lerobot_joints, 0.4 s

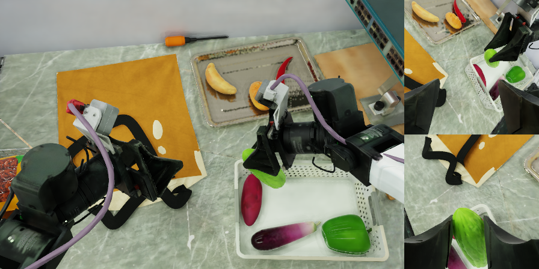R joints 21 84 57 -17 -40 -11, 304 -78 159, 30 79 -53, 81 -50 -30, 39. L joints -24 57 44 -4 23 -23, 273 99 253, 66 -71 -25, -56 -69 47, 81. Camera 21 38 804, 46 -3 -89, -8 -100 -1
{"right_j1.pos": 21.3, "right_j2.pos": 84.2, "right_j3.pos": 57.1, "right_j4.pos": -17.5, "right_j5.pos": -40.0, "right_j6.pos": -11.0, "right_grip.pos": 44, "left_j1.pos": -23.9, "left_j2.pos": 56.7, "left_j3.pos": 43.8, "left_j4.pos": -4.1, "left_j5.pos": 22.7, "left_j6.pos": -22.9, "left_grip.pos": 93}

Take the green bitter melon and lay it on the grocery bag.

{"right_j1.pos": 23.5, "right_j2.pos": 86.3, "right_j3.pos": 46.7, "right_j4.pos": 29.7, "right_j5.pos": -40.0, "right_j6.pos": 30.3, "right_grip.pos": 0, "left_j1.pos": -26.6, "left_j2.pos": 60.2, "left_j3.pos": 38.4, "left_j4.pos": 6.8, "left_j5.pos": 23.8, "left_j6.pos": -26.0, "left_grip.pos": 93}
